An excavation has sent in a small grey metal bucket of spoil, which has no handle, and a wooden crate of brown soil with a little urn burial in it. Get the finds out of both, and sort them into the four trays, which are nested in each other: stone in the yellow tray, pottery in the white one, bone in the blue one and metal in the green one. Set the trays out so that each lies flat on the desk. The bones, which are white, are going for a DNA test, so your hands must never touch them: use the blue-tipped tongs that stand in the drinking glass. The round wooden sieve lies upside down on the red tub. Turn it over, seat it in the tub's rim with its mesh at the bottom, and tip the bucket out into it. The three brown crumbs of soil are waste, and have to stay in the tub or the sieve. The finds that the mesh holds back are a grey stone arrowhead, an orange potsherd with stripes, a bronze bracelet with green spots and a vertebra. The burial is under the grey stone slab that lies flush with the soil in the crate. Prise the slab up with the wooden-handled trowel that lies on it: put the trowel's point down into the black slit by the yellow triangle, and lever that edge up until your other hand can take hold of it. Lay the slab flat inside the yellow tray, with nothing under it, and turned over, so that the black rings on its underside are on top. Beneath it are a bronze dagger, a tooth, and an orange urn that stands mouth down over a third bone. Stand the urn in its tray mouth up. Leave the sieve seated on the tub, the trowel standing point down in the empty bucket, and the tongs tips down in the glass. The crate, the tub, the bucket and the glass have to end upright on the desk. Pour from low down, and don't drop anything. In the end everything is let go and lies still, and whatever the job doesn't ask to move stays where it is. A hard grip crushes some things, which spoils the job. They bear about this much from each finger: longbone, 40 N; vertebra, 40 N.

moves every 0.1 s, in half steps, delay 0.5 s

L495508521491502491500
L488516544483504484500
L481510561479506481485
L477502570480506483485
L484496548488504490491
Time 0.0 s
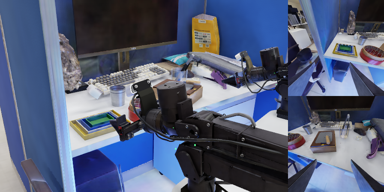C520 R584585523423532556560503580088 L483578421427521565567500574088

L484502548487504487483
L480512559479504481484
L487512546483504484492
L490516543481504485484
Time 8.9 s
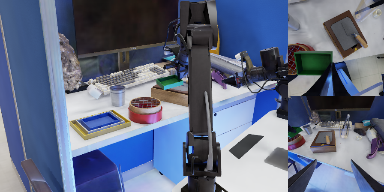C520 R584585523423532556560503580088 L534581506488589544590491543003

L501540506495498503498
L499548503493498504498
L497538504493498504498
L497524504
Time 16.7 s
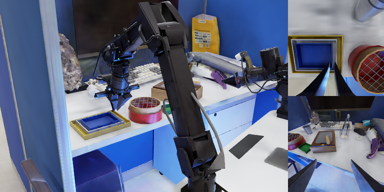C520 R584585523423532556560503580088 L473600476482595525583500556013

L500516504
L500516504
L498518505
L499512503497500499487
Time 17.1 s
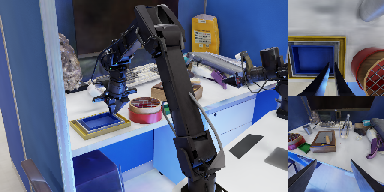C520 R584585523423532556560503580088 L471603477482595525583501556013

L501506502497500499487
hold
hold
hold
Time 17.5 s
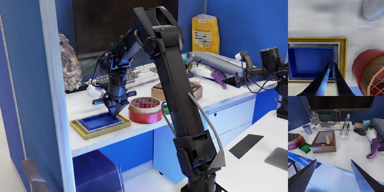C520 R584585523423532556560503580088 L470606477482595525583501556013

hold
hold
hold
hold
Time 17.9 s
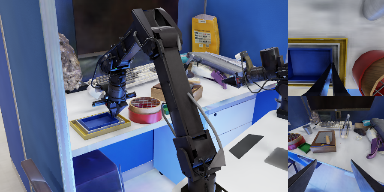C520 R584585523423532556560503580088 L470607478483595525583500556003

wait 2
L499476498505500502498
L500452500509500505498
L507412510515504508498
L515388522520508513498
L542394544519520511498
L560412562516530510498
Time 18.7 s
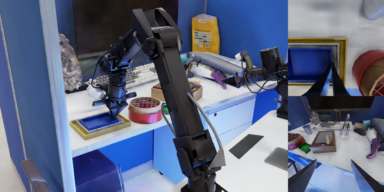C520 R584585523423532556560503580088 L470607478483596524583500556003

L563440560511530508498
L554450551510526506498
L545458547507524505498
L528474533506516504498
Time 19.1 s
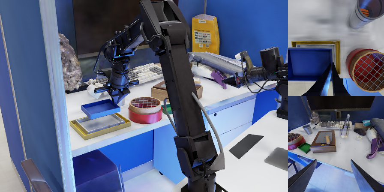C520 R584585523423532556560503580088 L473592481480592533585500553003

L533480535504518503498
L539476543504522504498
L551470553506526504498
L538480537504520503498
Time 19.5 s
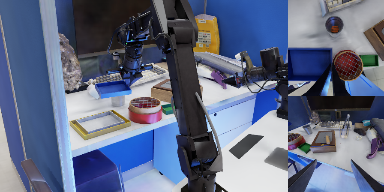C520 R584585523423532556560503580088 L484581492482589543593501537003

L536488536502518504498
L542490544502522504498
L554488556502528504498
L538490537501520502498
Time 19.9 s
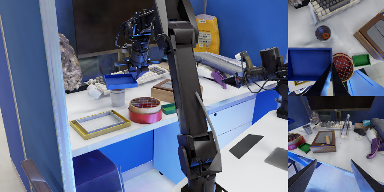C520 R584585523423532556560503580088 L491576499486587547597502526003

L533512531498518501498
L534530537494518501498
L543540546491522500498
L537554531490518498498
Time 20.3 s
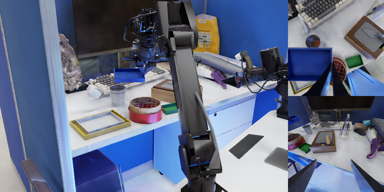C520 R584585523423532556560503580088 L500574508491587549599504513003

L521564514488510499498
L507570510488506499498
L502544508493504499498
L500540504495502498498
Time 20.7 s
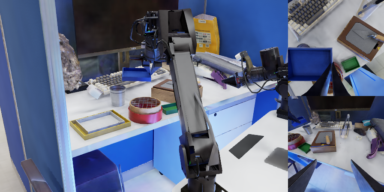C520 R584585523423532556560503580088 L507578515496588547600504501003

L498540505495502498498
L499550507495502498498
L498544505495500498498
L496526506
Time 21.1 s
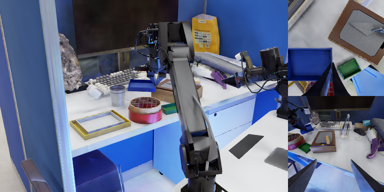C520 R584585523423532556560503580088 L511592518500592538600503494003

L496520506499500498498
L496516506
L497516504499500498498
L497512504
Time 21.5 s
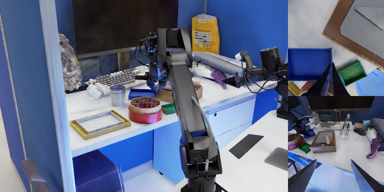C520 R584585523423532556560503580088 L512601517501595533600502493003

L498512505499500498498
L496510506
L496512502
L496506502499500498498
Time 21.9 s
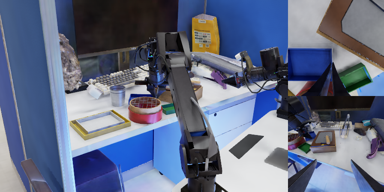C520 R584585523423532556560503580088 L512606518501595531600501493003

L496502502500500500514
L497502499500500500511
L497502499500500500507
L496498502
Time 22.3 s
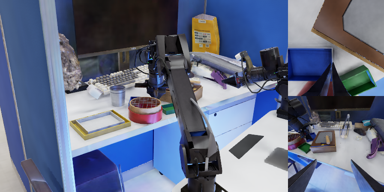C520 R584585523423532556560503580088 L512609518502596529600501493003

L496496502
L496496502
L496498502
hold
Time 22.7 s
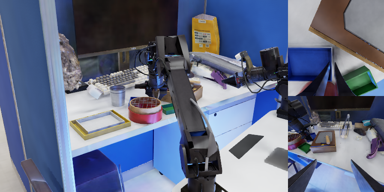C520 R584585523423532556560503580088 L512610518502596529600500493014

hold
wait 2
R479500495497496495500
R457502490496492487500
R437492489496490484485 L500482500502500499500
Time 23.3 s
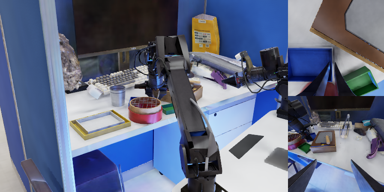C520 R584585523423532556560503580088 L511610518502596529600500493014

R428484489497490486485 L500464500504500500500
R430486490498490487491 L499456498507500501500
R430490490497490486484 L490446485512492501500
R429492488496490482485 L477444471516486501500
R430494485494488483492 L467440469520482504500
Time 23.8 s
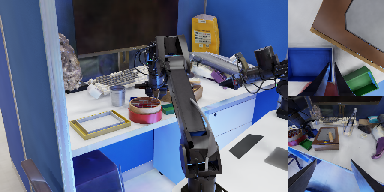C520 R579588521424541550556502583085 L511610518502596529600500493014

R432498485493488481485 L461440470522478505500
R431504483494488479485 L456446466522476505500
R433504482494488479491 L458450465520476504500
R435506481493488477484 L458454465520476504500
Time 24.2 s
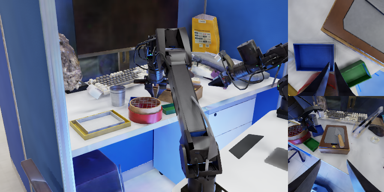C520 R565587518426552542548498588063 L510602515501594533600501494014

R433506482492486475485 L456460461520474504500
R437506480491486478492 L457466459519474502500
R440508478490486476485 L455478458517474503500
R437508476492484475485 L450486453514472502500
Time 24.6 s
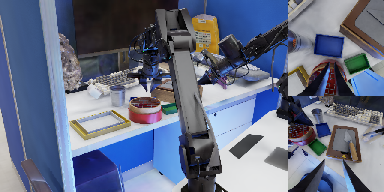C520 R551586515430563534540496592045 L503592507494590543600503508014

R440506478492484475491 L451492455512472501500
R443508479492486475500 L451504455509472500500
R443508479492486475500 L450516453509472500500
R443508475492484475500 L450522449506472499500
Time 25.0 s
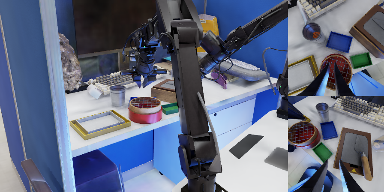C520 R538587512437573525532496594027 L495585498485585551597503523014

R469506482496488482500 L468510471506482499500
R471506483496490482500 L472516480504486500500
R463504485495490480500 L475528481502486499500
R460504482494488483500 L475534477499484498500
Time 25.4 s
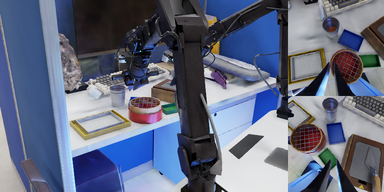C520 R524587509446582516524497597016 L486585488476582552592502539014

R474506484494490483500 L477528480499486498500
R485502487496492487500 L482522487499490498500
R490502489496494488500 L491522495
R490502489497494490500 L496524502497498499500
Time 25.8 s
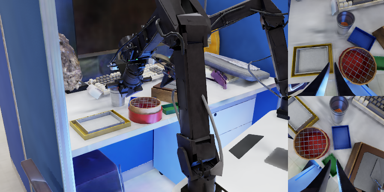C520 R514588506454588510517498599016 L480589480471581551587501549014

R491502491497494490500 L499524503496498497500
R493502490498494492500 L499520503
R496502491498496492500 L498518505497498499500
R495500489498496492500 L498520505496498497500
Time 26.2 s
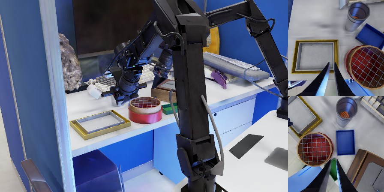C520 R508588505460592505512499599016 L476594476468582548583500555014

R496500491496496493500 L499520503
R501500493497496495500 L499512503
R504500496 L499508503
R507500496 L499506503
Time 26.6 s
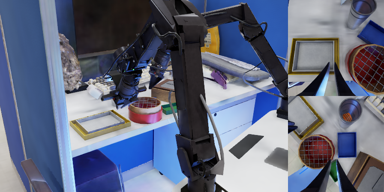C520 R505588504464593504509500600016 L476597476469583546583500556014

R506500495 L499506503
R505500497 L499506503
R505498497 L499506503
R504500496 L499504503
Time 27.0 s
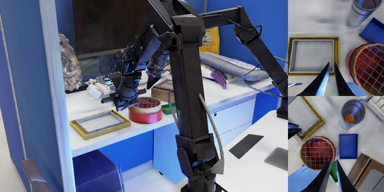C520 R503589503466594502508500600016 L476599476470584545583500556014

hold
hold
hold
hold
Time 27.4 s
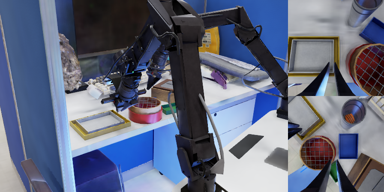C520 R503589503466594502508501600016 L476600476470584545583500556014

hold
R497512499 L495512509
R494524501502500504500 L492524515
R491526500 L493524512
R487518502 L492518511
R486512503 L492512511
R488518504 L494512510
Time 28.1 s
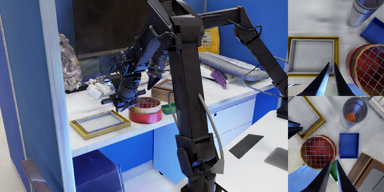C520 R504589502467594502507501600016 L476600476470584545583500556014

R493522504 L495510507
R493520504 L495510507
R491518504 L496510506498500501500
R491516504 L497506504
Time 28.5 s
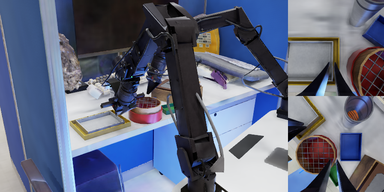C520 R503593502466594502507501600016 L475605479470584544583500556014

R493512504
R493506504502500504484 L497500499500500500487
R495504503502500504484 L499500498500500500487
R497502504501500502495
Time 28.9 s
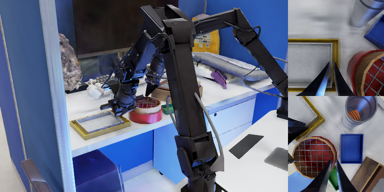C520 R501596502466594502507501600016 L474607480470584544583500556014

R497502504
R497502504
hold
hold
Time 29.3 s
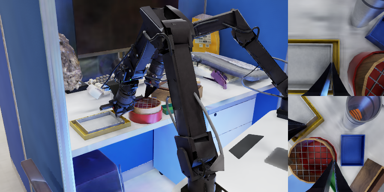C520 R501598502465594502507501600004 L473607481469584544582500557003

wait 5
R500486500 L500476500504500503498
R500472500 L500450500509500505498
R503462501498502501497 L499424503512500507498
R507458501494502501497 L496414506515500508498
R513458500491502500497 L497416504514500506498
R512462496492500502497 L497440504509500505498
R519462497485502505497 L486454527506500504498
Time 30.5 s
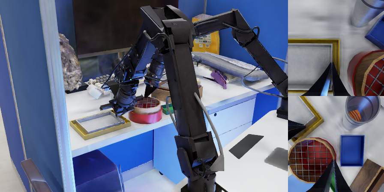C520 R500597503465594502507500600004 L474606480469584545582500557003

R529462499476504505497 L475458548506500504498
R533460504470506508497 L469454558506500504498
R529462504470506511497 L466470562
R523466497470504511497 L465486564
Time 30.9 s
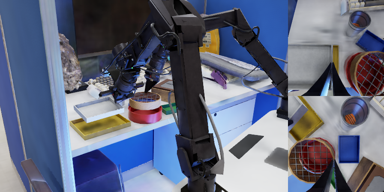C520 R501592504465594501508502600004 L473592480465579551582499557003

R521466492470504511497 L463496565
R513472491479502506497 L475496544
R512470492477502507497 L476504546497502499498
R513468489470504511497 L471512554495502498498
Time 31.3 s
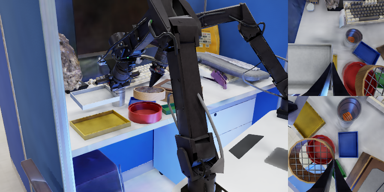C520 R506587506462592491511515598004 L468584489464576554582498557003

R513466491468504512497 L469518555
R507464492466506512497 L482540531492502497498
R505462487461506512497 L492560515491502495498
R504466485469504509497 L496550506491502495498
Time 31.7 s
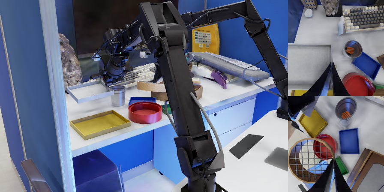C520 R509584507457588479513529595004 L462584500464576554582499557003

R502466486465504511497 L498544505494502496498
R500464482460504513497 L497540508495502498498
R496458482453506517497 L496538506
R494456483453508517497 L498530505497500499498
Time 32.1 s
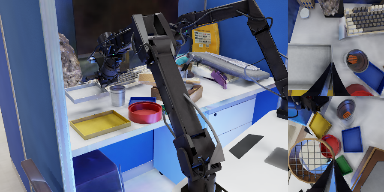C520 R511580507451580466516546587004 L457590508465579551582499557003

R493454481453506517497 L496520506
R494454483453506517497 L497520508500500500498
R495452485453506517497 L496520506498500501498
R495452485453506517497 L498522505
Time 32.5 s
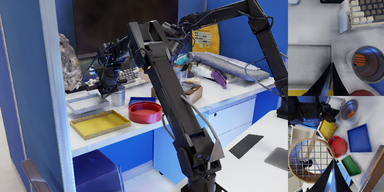C520 R511577506445569453517564575004 L458601508469583546582500557003

R495450485453506517497 L496508506
R496450487453506517497 L497504504
R495448489453504517497
R495448489455504518497
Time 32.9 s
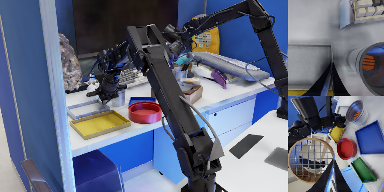C520 R510573505436550441516583553004 L458607508470585544583500556003

R498458492470500512497
R500462491474500511497
R500468491471502510497
R499472494471502510497
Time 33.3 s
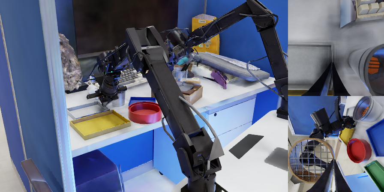C520 R508568504428527436512596526004 L457608508470585544582500557003

R498470492472502512497
R496470493471504510497
R497474495473504509497
R498478496485504505497 L500502500499500498514
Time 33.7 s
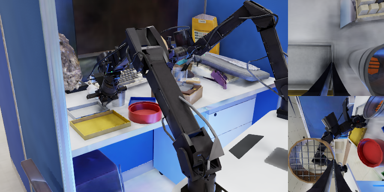C520 R507563503424508435505600506004 L457608508469584544582500557003

R499486498493502504497 L500502500499500498511
R498492496 L502500499499500498507
R498492496 L501494497
R498496496 L501496497
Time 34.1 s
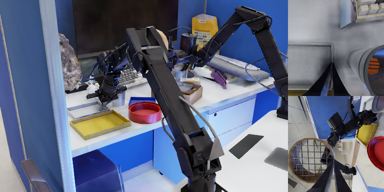C520 R507559503423493437500599489004 L457608509469584544583500557003

R499496498 L501496497
R499496498 L501496497
L501496497
hold
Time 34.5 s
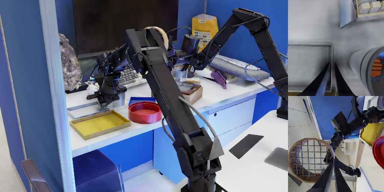C520 R507558503422488438498599484004 L457609509469584544583501556014

hold
hold
hold
hold
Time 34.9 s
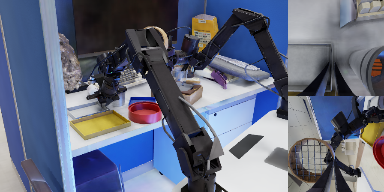C520 R507558502422488438498599484004 L457609509470585544583501556014

L499498503
L499498503
hold
hold
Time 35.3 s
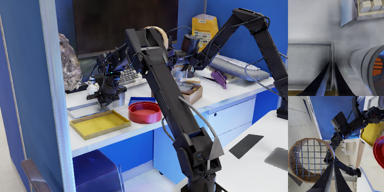C520 R507558502422488438498599484004 L457609508470585543583501557014

L499498503
hold
L499472503504500503500
L499446503506500504500
L507408501515506504500
L517390498522512500500
L527400496527520496500
L534422497529526490500
L542444495530532488513
L544450494529534486513
L543446497531534487507
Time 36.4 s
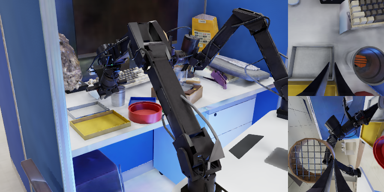C520 R507557502422488438498599484004 L458597508469581549583499556013

L545444496531534487500
L547444495531536487500
L549442496531536487500
L548444494531536487500
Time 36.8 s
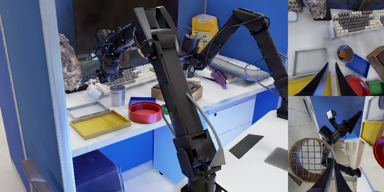C520 R507557502422488438498599484004 L464582507483572567590484541022

L547444492531536487500
L547444492531536487500
L547442490533536486500
L548442489532536484500
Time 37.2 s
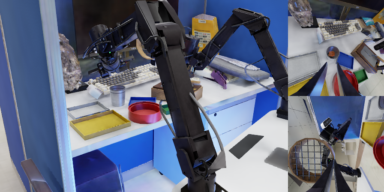C520 R507557502422488438498599484004 L471572505503559581594470519026

L547440488530536485500
L545444487529534486500
L543448488527530487500
L528468493518520491500
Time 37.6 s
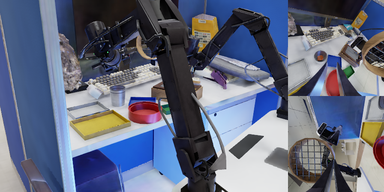C520 R507557502422488438498599484004 L479561503524541588592461493026

L513486496509510496500
L505498497
hold
hold
